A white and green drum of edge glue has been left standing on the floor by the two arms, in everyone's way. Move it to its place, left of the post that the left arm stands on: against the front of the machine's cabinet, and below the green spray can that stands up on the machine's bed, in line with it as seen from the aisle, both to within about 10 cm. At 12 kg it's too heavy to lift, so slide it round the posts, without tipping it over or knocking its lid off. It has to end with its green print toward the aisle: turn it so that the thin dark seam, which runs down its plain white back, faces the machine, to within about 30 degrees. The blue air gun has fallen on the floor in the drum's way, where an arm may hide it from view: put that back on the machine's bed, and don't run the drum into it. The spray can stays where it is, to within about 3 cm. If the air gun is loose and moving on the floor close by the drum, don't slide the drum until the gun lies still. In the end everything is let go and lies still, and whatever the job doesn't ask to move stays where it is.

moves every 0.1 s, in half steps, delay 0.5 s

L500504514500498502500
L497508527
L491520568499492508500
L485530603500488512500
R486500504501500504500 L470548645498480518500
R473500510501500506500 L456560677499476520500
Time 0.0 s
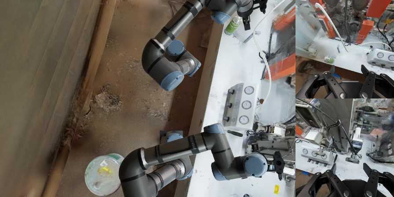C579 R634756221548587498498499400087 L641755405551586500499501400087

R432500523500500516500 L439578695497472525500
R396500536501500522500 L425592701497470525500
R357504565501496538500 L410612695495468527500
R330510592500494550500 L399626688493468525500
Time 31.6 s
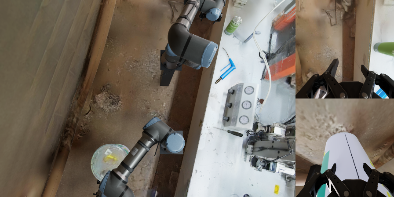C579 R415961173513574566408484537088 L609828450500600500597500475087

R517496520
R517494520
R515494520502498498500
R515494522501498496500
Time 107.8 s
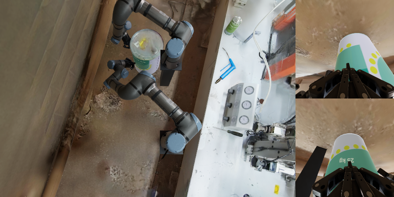C579 R472957425558575532450501587000 L467956458542576450576502566000

R535488508500506498500 L533492506
R537488507500508498500 L535492506
R537488507500508498500 L535492504
R537488507500508498500 L535492504
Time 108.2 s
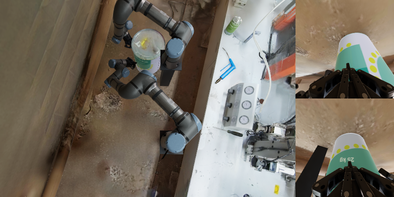C579 R475956425559575530453502588000 L471956458542575450575502566000

R537488507500508498500 L533492504
R535488508500508498500 L533492506
R535488508500508498500 L533492506
R535488508500508498500 L533490506
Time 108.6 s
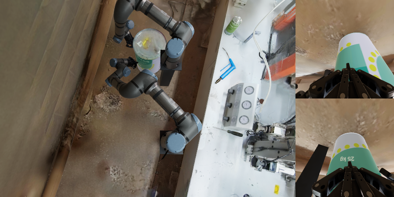C579 R479956426560575528455502589000 L474955459542575450575502566000

R535490508500506498500 L533490506
R535490508500506498500 L535490506
R537490507500506498500 L535492504
R537488507499508496500 L535492504
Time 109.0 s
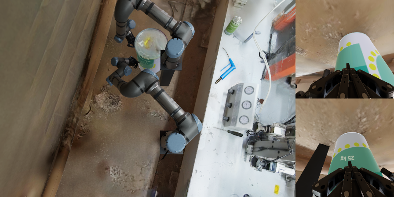C579 R482955426561575526458503591000 L477954460542575450575502566000

R537488507499508496500 L535492504
R535488508499508496500 L533492504
R536488510499508496500 L533492506
R534488510502508498500 L533492506
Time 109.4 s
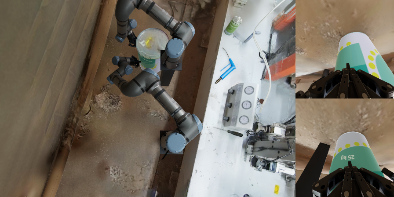C579 R485954426562574525460503592000 L480953460542576450575502566000

R534486510502508498500 L533492506
R534486510502508498500 L533492506
R536486510499508496500 L533490506
R536486510499506496500 L535490506
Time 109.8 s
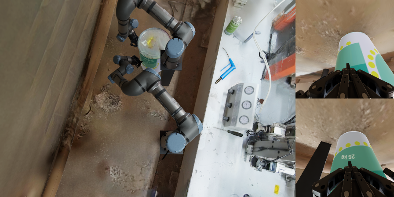C579 R489953427564574522463504593000 L484952461542575450575502566000

R536486510499506496500 L535490506500502498500
R534486510499506496500 L533492506
R534486510501508496500 L533492504
R534486510501508496500 L533492504
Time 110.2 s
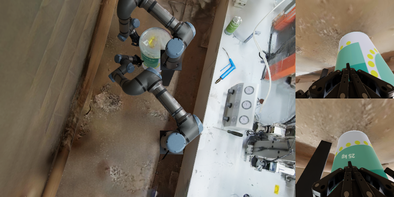C579 R492953427565573521465504594000 L487952461542575450575502566000

R534486512501508496500 L533492504
R534486512501508496500 L535492506
R536488510499508496500 L535492506
R536488510499508496500 L535492506498502498500
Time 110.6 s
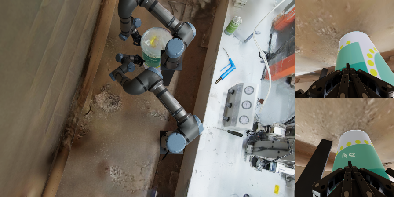C579 R496952428566572518468506594000 L490951462542575450576501565000

R536490510499506496500 L535492506
R535490508499506496500 L533490504
R535492508499506494500 L533490504
R537492507499508494500 L535490504
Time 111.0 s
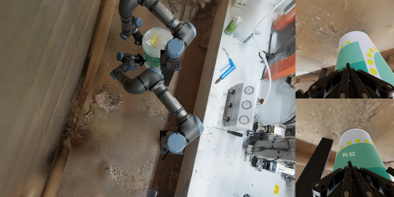C579 R499951428568571517471506595000 L493950463542575449576501565000

R537492507499508494500 L535492504
R537492507499508494500 L535492504500502498500
R537492505499506494500 L535492504
R537492505499506494500 L533492504
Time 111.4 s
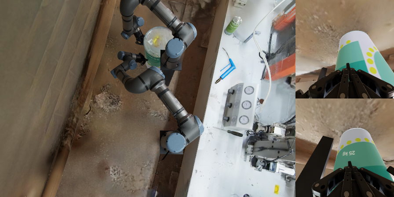C579 R503949429569571514474507596000 L497949463542575449576502564000

R537492505499506494500 L533492504
R537492505499506494500 L533490504498502498500
R537492507499506494500 L533490506
R537492507499506494500 L533490506
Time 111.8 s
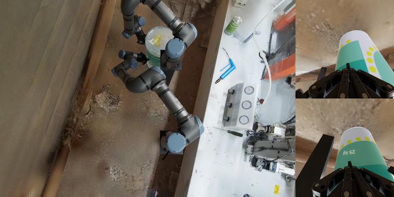C579 R506949430571569512476508597000 L500949464542575448577502564000

R537492507499506494500 L535490504
R537492507499506494500 L535492504
R537492505499506494500 L535492504499502496500
R537492505499506494500 L535492504
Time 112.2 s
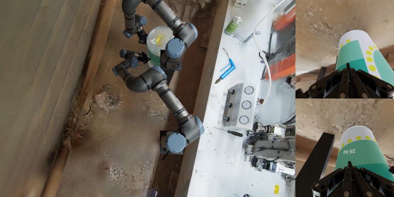C579 R509948430573568510479508597000 L503948464542575448577501564000

R537492505499506494500 L535492504
R537494505497506494500 L535492504
R537494505497506494500 L535492504
R537494505497506494500 L533492504498502498500
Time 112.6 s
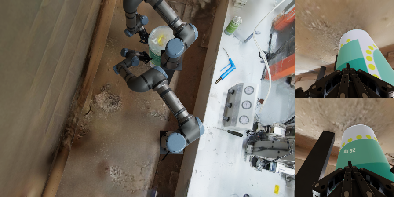C579 R512947431574567508481509598000 L507947465541574447578502563000

R537492505497506494500 L533492504
R537492505497506494500 L533490502
R539492505497506494500 L533490502
R539492505499506494500 L534490502
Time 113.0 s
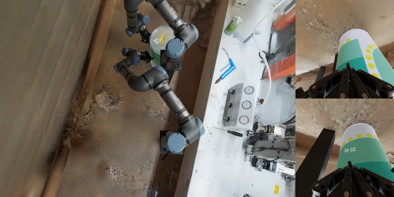C579 R516946431576565506483510598000 L510946466542574447578501563000

R531494504 L527492503
R525496503 L520494501
R517498504 L514496500
R512498502 L510498501
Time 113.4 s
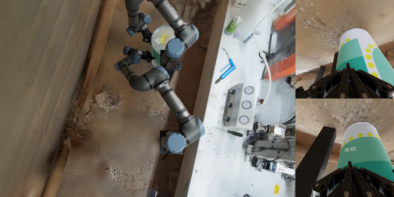C579 R519945432577564503486512598000 L513946466541573446578501562000

R510500503 L508498499
R508500503 L508498499
R508500501 L508498499
R508500501 L506498499
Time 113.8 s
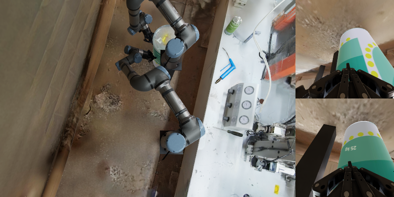C579 R522945432578562502488513598000 L516945467541573446579501562000

R508500501 L506498499
R508500501 L506498499
R508500501 L506498499
R508500501 L506498499
R508500501 L506498499
R508500501 L506498499
R510498501 L508498499
R512498502 L510496499
R514498502498500500500 L512496498
R516496502 L514496500
R518494502 L516494500
R521494503498502502500 L518494500
R523492503 L522494499
R525492503498504502500 L522494501
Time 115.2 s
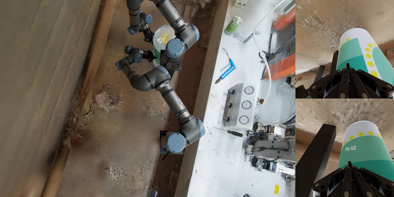C579 R523945432578562502488512598000 L516945467541573446579501562000

R527490505 L524492501
R529490504496504502500 L526492501
R531488504 L528492500
R531488504 L530492500
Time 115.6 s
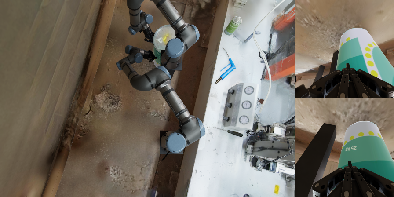C579 R524945432578563501488514598000 L517945467541573446579501562000

R533488504496502502500 L532490500
R533488504 L532490500
R535486506496504502500 L534490500498498500500
R535486506 L534490500
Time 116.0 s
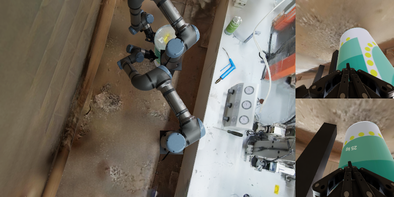C579 R526944432577563499489514598000 L519944467541573446579501562000

R535486506 L534490500
R535486506496502499500 L534490500
R535486504 L534490500
R535486504496502497500 L534490500
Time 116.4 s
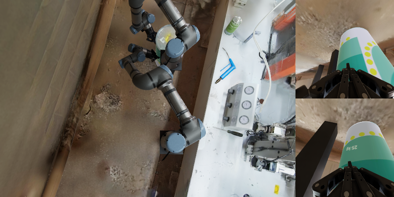C579 R530944432577564498490516598000 L522943467541573446579501562000

R535486504 L534490500
R537486503495502495500 L534490500
R535486506495500495500 L534490500
R535486506495500493500 L534490498
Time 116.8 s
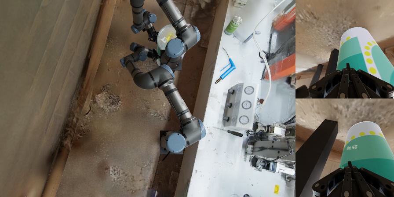C579 R533943432576565496491517598000 L526942467541573446578502562000

R537488505495500493500 L534492498
R537490503495500491500 L534492498498500498500
R538490501495498491500 L534492498
R538490501494498489500 L534490498
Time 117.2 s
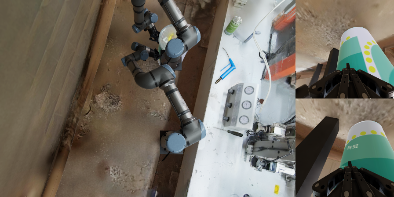C579 R537942432577564494492520598000 L529941468541573446578502562000

R538490501494498489500 L534490498498502498500
R538492501494498489500 L536490497
R538492501494498487500 L534490496
R538492501494498487500 L534490496496500499500
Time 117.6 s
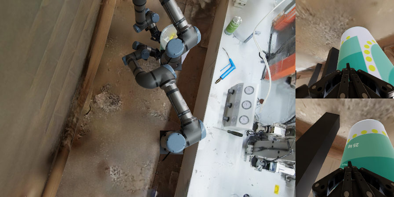C579 R540940432579561493492522597000 L532941468541573446578502562000

R538492501494498487500 L534490496
R538490501494498487500 L534492496
R538490501493498489500 L536490495496500499500
R538490501493498489500 L536490495
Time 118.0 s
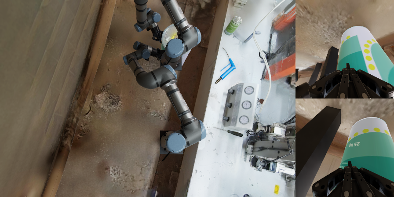C579 R544939432581558492492525597000 L535940468541573445579502562000

R538492501493498489500 L536490495496502497500
R538492501493498489500 L534490496
R538492501493498489500 L534492496
R536492501493498489500 L534492496
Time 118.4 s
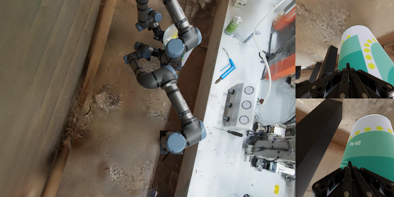C579 R548938432585553491493528596000 L539939467541572444579503562000

R536492499493498491500 L534492496
R538492499493498491500 L534490496496500499500
R538492499491498493500 L534490496
R538492501491498493500 L534490498496500497500
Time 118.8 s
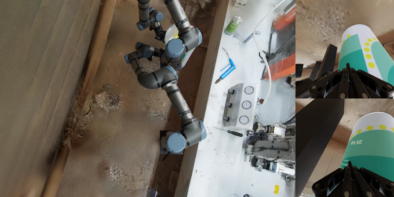C579 R552938432587549490493531595000 L542938467541571443579504561000

R538492501491498493500 L534490496496500497500
R538494501491498493500 L534492496496500497500
R538494501491498495500 L534492496496500497500
R538494501491498495500 L534492498496500497500
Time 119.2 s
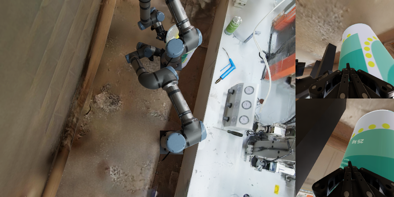C579 R555937432588546489494534594000 L545938467541571442579504561000

R538492501492498497500 L534492498496498497500
R538492501492498497500 L534492498496498497500
R538492501492500497500 L534492498494498497500
R538492501490500499500 L534492498494498497500
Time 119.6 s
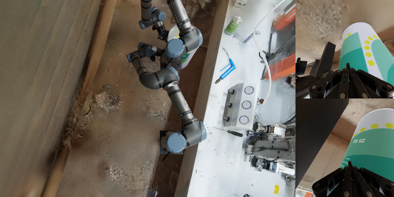C579 R559936432590543488494538592000 L548937467541569441579504561000

R538492501490500499500 L532492496494500497500
R538494501490498499500 L532492496496500497500
R538494501490498499500 L532492496496500497500
R538494501492498501500 L534494496496498497500
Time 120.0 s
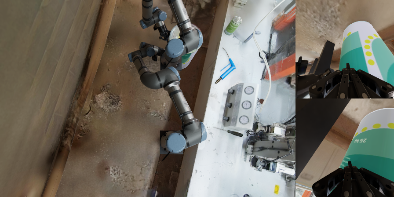C579 R563935432590541488494541591000 L551936467542568440579504561000

R538494501492498501500 L534494496494498497500
R538492501492500501500 L534494496494498497500
R539490503492500501500 L534494496494498497500
R539488503492500501500 L534494496494498497500
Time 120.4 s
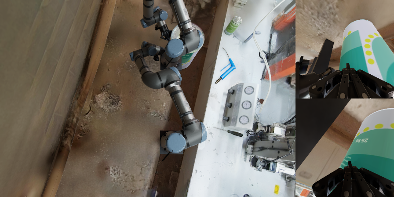C579 R567935432590541486493545589000 L555935467543566439579505561000

R537488503490500503500 L534492496494498497500
R537488503490500503500 L534492496494498497500
R537488505492498503500 L534492496494498497500
R537488505492498503500 L534492496496498497500
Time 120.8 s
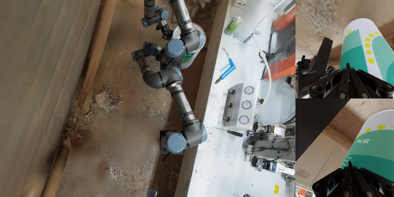C579 R571935432590540485493549587000 L558935466544565438579505561000

R537488505492498503500 L534494496496498497500
R539488505492498503500 L534494496496498497500
R537488505492500503500 L532494496494498497500
R535488504492500503500 L531494494494500497500
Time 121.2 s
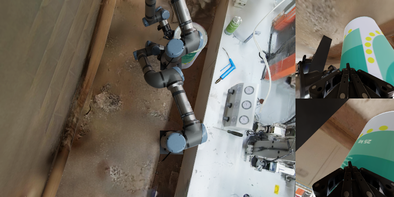C579 R575934431590541483492552585000 L561934466545563436579506561000

R527490505 L526496495
R519490504 L520496495
R513492504 L514498496
R507492505 L510498497
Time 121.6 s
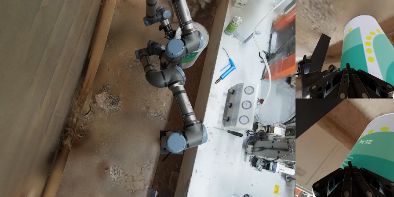C579 R579934432589541483491555583000 L564933466546561436578506562000

R505492505 L508498497
R505492505 L508498497
R503494506 L508498497
R503494506 L508498497
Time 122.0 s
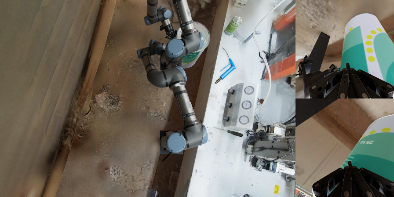C579 R582933431589542481490558581000 L567933466546560434579507561000

R503494506 L506498497
R502494504 L506498497
R502494504 L506498497
R504494503 L506498497
R504494503 L506498497
R504494503 L506498497
R502494504 L506498497
R496494497502502500500 L494498499
R487494490502506500500 L482498500
R471494476504510498500 L462498501
R455496461504516498500 L440500506
R442496453506518497540 L426500508500500500540
R437496448506520497540 L416500507500500500540
R441496451504520498540 L422500506500500500540
R448496456504518498540 L430500505500500500540
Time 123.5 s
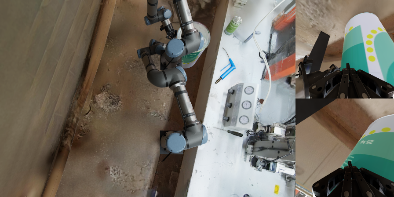C579 R583933431589542481491557581000 L567933465546559434579507561000

R462494471504512498540 L452500504500500500540
R475498481502508500540 L470500502500500500540
R486500488500504500540 L484500502500500500540
R495500493500502500540 L492500501500500500540
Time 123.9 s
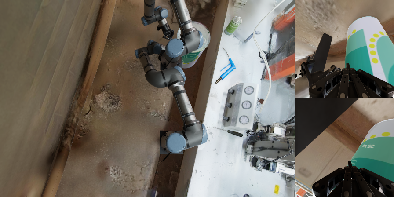C579 R576933426588541475497556583006 L558933466546559434579507561005

R498498496500500500539 L496500501500500500539
R500498498500500500525 L498500500500500500525
R500496500500500500511 L500500500500500500512
R498496502500500500507 L500500500500500500508
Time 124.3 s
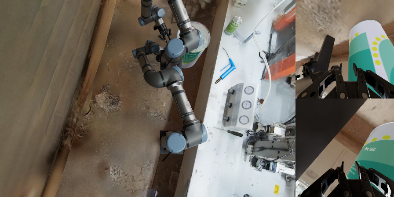C579 R571932422586541471502555584044 L552933467546559434579507561044

R500496502
R500496502
hold
hold
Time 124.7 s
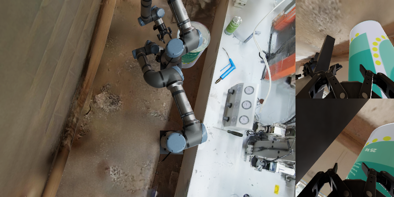C579 R571933421586541470503555584083 L551933467546559434579507561082

hold
hold
hold
hold
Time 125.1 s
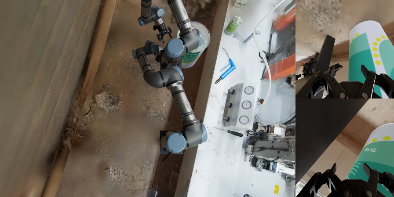C579 R571932421586541470503555584087 L551933467546559434579507561087

hold
hold
hold
hold
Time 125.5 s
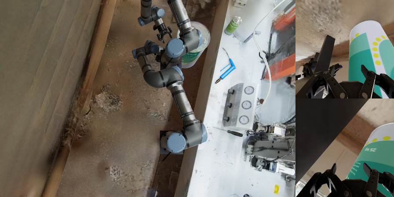C579 R571932421586541470503555583087 L551933467546559434579507561087

hold
hold
hold
hold
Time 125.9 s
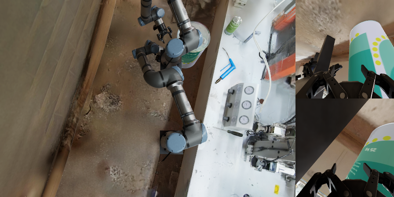C579 R571932421586541470503555583087 L551933467546559434579507561087

done
